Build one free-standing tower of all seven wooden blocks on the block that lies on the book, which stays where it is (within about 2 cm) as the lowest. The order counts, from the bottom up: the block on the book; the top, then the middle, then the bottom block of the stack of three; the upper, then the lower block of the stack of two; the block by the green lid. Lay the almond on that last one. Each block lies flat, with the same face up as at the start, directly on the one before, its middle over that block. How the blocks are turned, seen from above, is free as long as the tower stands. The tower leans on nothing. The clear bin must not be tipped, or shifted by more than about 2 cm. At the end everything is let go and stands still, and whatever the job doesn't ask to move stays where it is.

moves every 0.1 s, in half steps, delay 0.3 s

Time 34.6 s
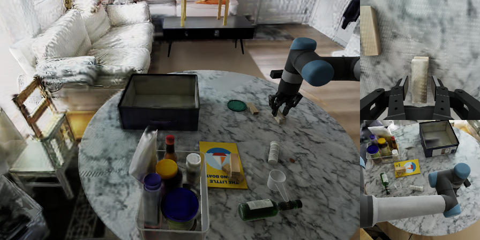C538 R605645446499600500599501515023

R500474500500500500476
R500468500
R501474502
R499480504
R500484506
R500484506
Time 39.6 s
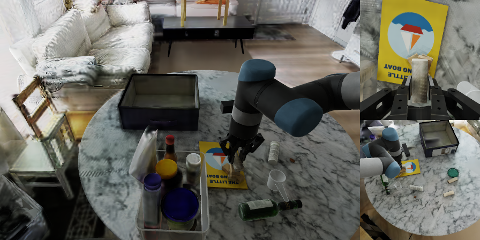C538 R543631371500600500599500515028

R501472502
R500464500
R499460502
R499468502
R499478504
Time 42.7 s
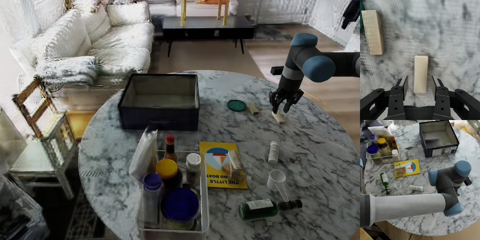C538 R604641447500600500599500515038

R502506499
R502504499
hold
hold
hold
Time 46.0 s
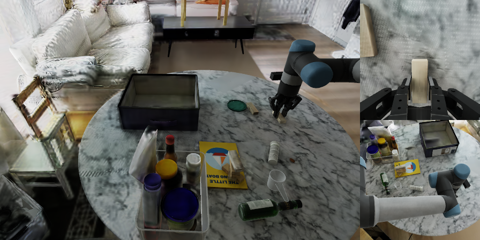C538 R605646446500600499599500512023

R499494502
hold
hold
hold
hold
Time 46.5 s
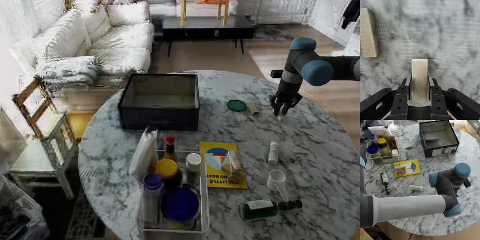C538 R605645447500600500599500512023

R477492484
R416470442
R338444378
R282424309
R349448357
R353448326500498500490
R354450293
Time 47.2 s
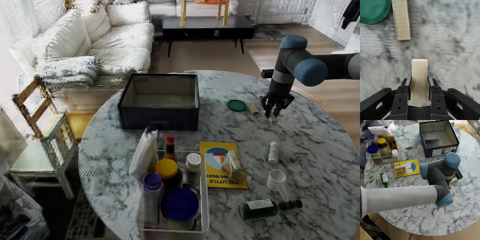C538 R582636429500600500599500512023

R375458314
R406468329500498500490
R428478343
R431480338
R472492427
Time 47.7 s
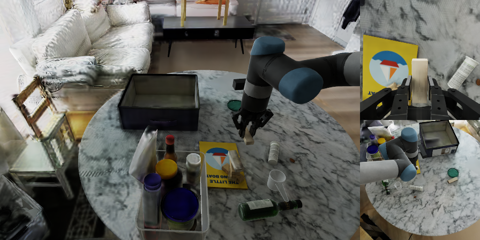C538 R554626392500600500599500513023

R495502481
R499504496
R499504496
R499504498
R501504498
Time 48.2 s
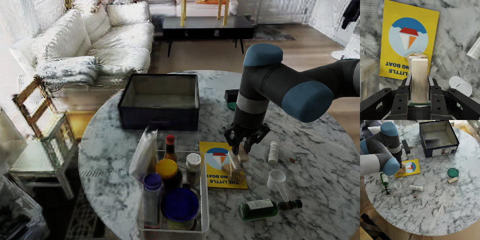C538 R545623371500600500599500514023

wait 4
R496510499
R491516498
R487522497
R488522495
R493518496
R497512497
R499510498
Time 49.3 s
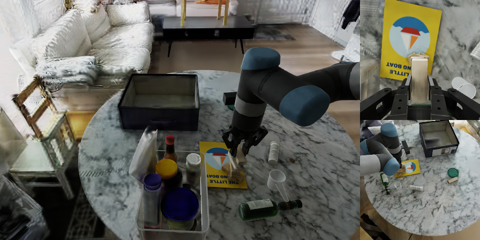C538 R544625371500600500599500514023

R499512498
R499510498
R499506498
R499504498
R499504498500500500515
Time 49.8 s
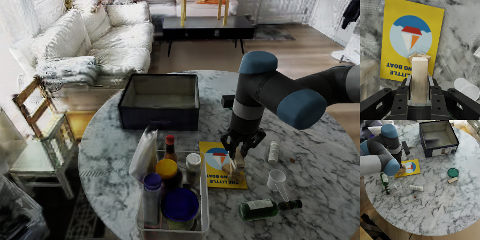C538 R543627371500600500599500514023

R499504498500500500515
R500502500500500500515
R500500500500500500510
R500486500
R498474501
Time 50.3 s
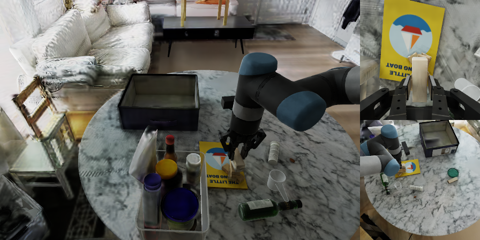C538 R543627371500600500599500514038

R499464502
R499460502
R499466502
R499476502
R499486504
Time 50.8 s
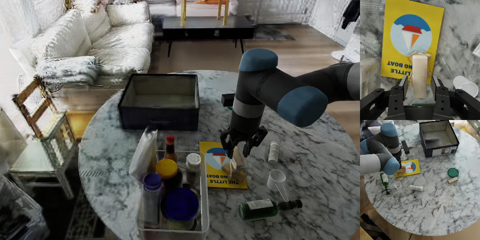C538 R543624370501600499599499514038

R499488504
R499488504
R499492504
R501496502
hold
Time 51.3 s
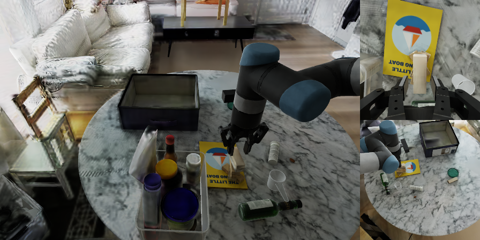C538 R543621371500600500599500514038

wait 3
R501500510
R503502541
R509506585500498500500
R516514628
R527522661498496501500
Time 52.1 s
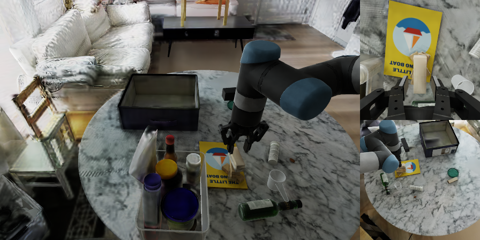C538 R543620373500600500599500514038

R540530684
R558540698498496501500
R573550700
R589560696499496498500
R599566680499496498500
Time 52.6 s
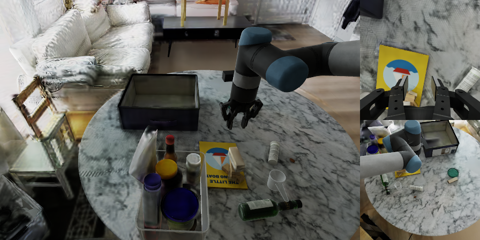C538 R550623409499600500599500516038

R604568662
R601566636498496501500
R592562608
R574552575
R548538545
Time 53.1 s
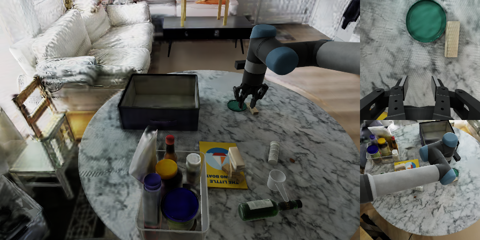C538 R571635449500600501598500519038

R522524519
R505516503
R501512498
R501512498
R501512498
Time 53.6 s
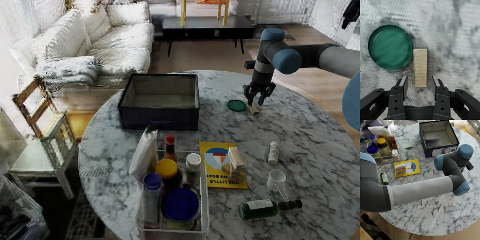C538 R581641459500600501598500520038

R501512498
R501510498
R499506498
R500506500
hold
hold
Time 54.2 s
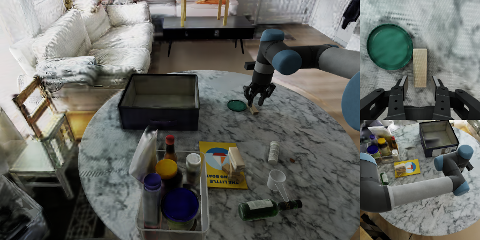C538 R581642459500600500598500520038

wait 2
R500506500
R499516498
R501522498
R501522498
R501520496
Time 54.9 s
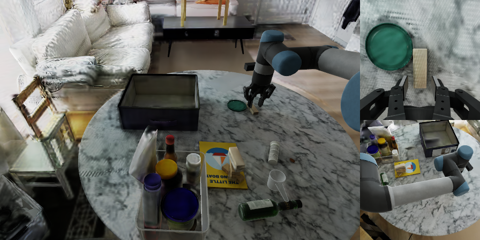C538 R581643459500600500598500520038

R499514496
R499512496
R499510498
R499510498
R499508498
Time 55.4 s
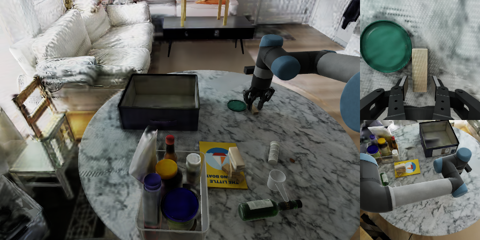C538 R582647459500600500598500520038

R499506498
R499506498
R499506498
hold
R500502500500500500462
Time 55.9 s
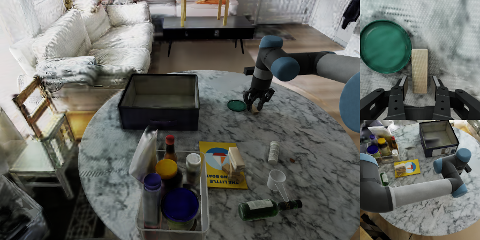C538 R582648459500600500598500520038

R500500500500500500462
R500500500500500500463
R500498500500500500477
R499486498500500500477
R499472498500500500477
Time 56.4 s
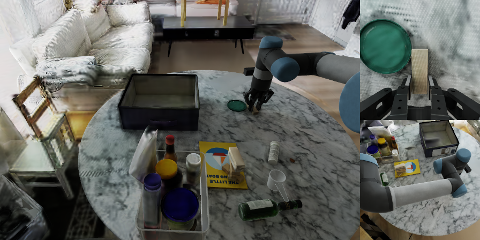C538 R582648459500600500598500520023

R500462500
R501464502
R499472504
R499478504
R499480504
R499482504
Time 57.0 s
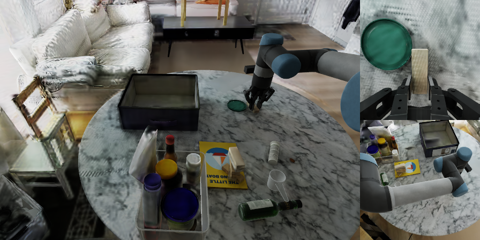C538 R582645458500600499598500520023

R499482504
R499486502
R500492500
R500496500
hold
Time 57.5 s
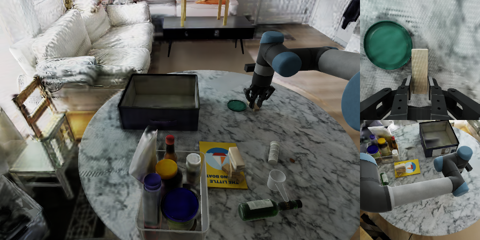C538 R582643459500600500598500520023

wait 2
R494496493
R474484474
R448468446
R424452411500502500490
R407442380
R401438349500504500490
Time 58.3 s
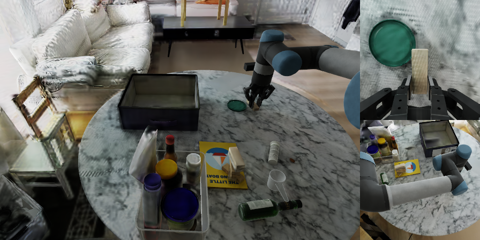C538 R578640455500600500598500520023

R401438326500504500490
R408442305500506500490
R419448294
R434458290500504500490
R453468295
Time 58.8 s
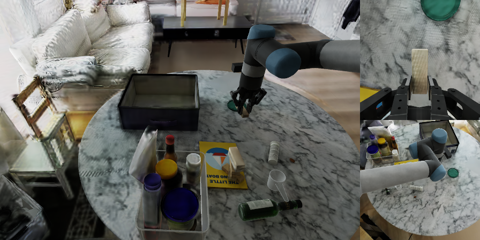C538 R555625416500600500599500516023

R467478312500504500490
R481488337
R489494377500504500490
R497498422
R499500465
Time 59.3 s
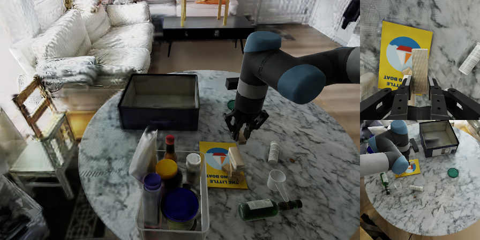C538 R546619377500600500599500514023

R499502490
R499504498
R499504498
R499504498
hold
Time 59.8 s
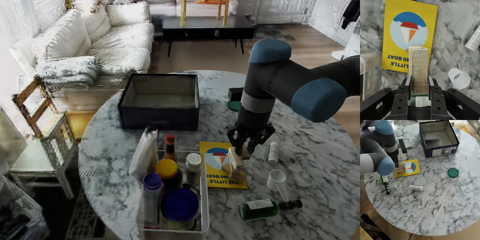C538 R546618367500600500599500513023

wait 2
R493512498
R487522497
R485528498
R491522498
R496514499
R499508498
R500506500
R500504500
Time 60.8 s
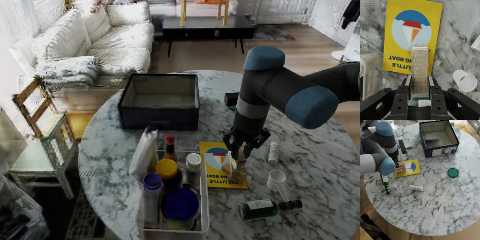C538 R544622367499600500599500513023

hold
R500502500499500498515
R500502500500500500515
R501500502500500500515
R501498502500500500510
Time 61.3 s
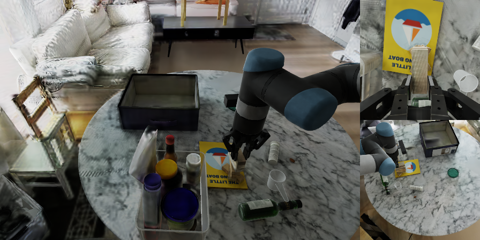C538 R544623366500600500599500513023

R501486502
R500476500
R498466501
R498462501
R499458502
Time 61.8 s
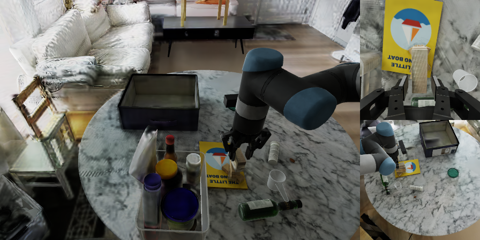C538 R544622366501600500599500513038

R499458502
R499460502
R498472501
R500482500
R500490500
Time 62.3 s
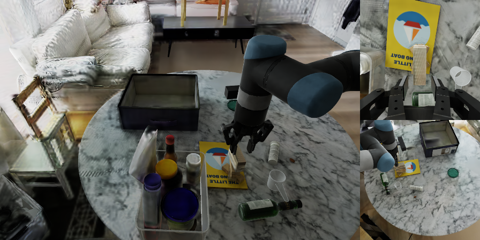C538 R544615366501600499599499513038

R501492502
R501492502
R501492502
R500494500
hold
hold
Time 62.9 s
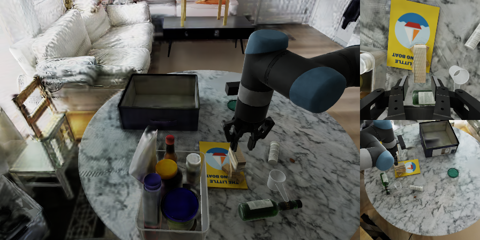C538 R544613366500600500599500513038

hold
R508504506
R529518521500494500500
R561538541500488500500
R594560557498480501500
R621576564498478501500
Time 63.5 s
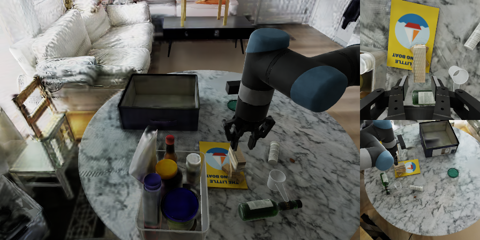C538 R545613368500600500599500514038

R640584564498474501500
R650588557498474499500
R651588546498472499500
R641582532498474499500
R624572520498478501500
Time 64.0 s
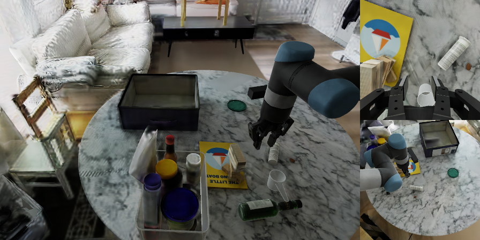C538 R572627382500600501595500531038

R598556509498484501500
R563540502498490501500
R528524497
R507514496
R500512494
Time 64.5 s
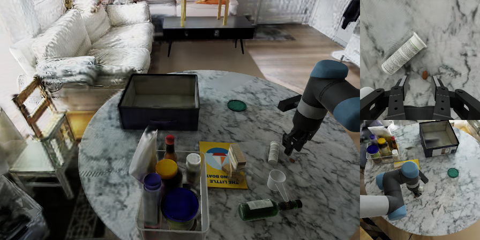C538 R597640388500600501589500546038

R500510494
R501510496
R501510496
R501508496
R501504498
hold
